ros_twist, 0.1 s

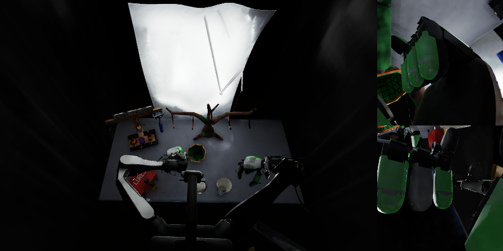R 254 -288 157, -72 51 -48, -61 -79 8, 50, tips 37 111 70, 42 35 76, 23 75 5, 37 73 -8, 46 76 -27. L 405 63 27, 5 -49 -87, 86 46 -22, 24, tips 22 -97 81, 22 -46 83, 17 -74 18, 35 -74 8, 51 -73 -3. Camera -157 2 1291, 56 2 -83, 4 -100 0

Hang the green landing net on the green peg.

right_twist: {linear: {x: 0.000, y: 0.000, z: 0.000}, angular: {x: 0.00, y: 0.00, z: 0.00}}
right_gripper: {position: 0.056}
right_thumb: {thumb_x: 0.000, thumb_y: 0.000, thumb_z: 0.000}
right_index: {index_x: 0.000, index_y: 0.000, index_z: 0.000}
right_middle: {middle_x: 0.000, middle_y: 0.000, middle_z: 0.000}
right_ring: {ring_x: 0.000, ring_y: 0.000, ring_z: 0.000}
right_little: {little_x: 0.000, little_y: 0.000, little_z: 0.000}
left_twist: {linear: {x: -0.003, y: -0.005, z: 0.143}, angular: {x: 0.03, y: -0.02, z: -0.04}}
left_gripper: {position: 0.000}
left_thumb: {thumb_x: 0.000, thumb_y: 0.000, thumb_z: 0.000}
left_index: {index_x: 0.000, index_y: 0.000, index_z: 0.000}
left_middle: {middle_x: 0.000, middle_y: 0.000, middle_z: 0.000}
left_ring: {ring_x: 0.000, ring_y: 0.000, ring_z: 0.000}
left_little: {little_x: 0.000, little_y: 0.000, little_z: 0.000}
